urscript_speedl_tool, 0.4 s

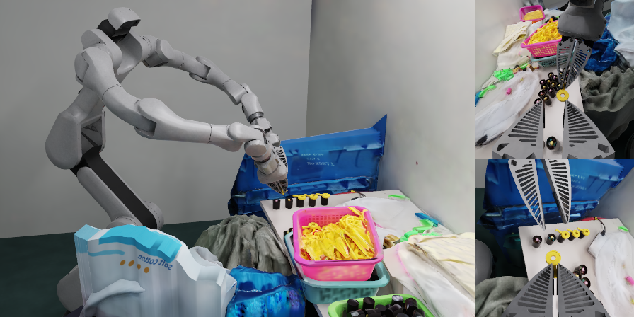R 165 774 1780, 33 76 56, 94 -30 -15, 6. L 164 737 1869, 34 62 -70, -94 29 -20, 37. Camera 907, 0 34 94, 100 0 0

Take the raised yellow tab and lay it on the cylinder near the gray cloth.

speedl(in_tool([0.025, 0.008, -0.018, 0.05, 0.00, -0.25]), a=5) # right
rq_move(255) # right
speedl(in_tool([0.024, 0.006, 0.009, -0.09, 0.12, 0.24]), a=5) # left
rq_move(174) # left
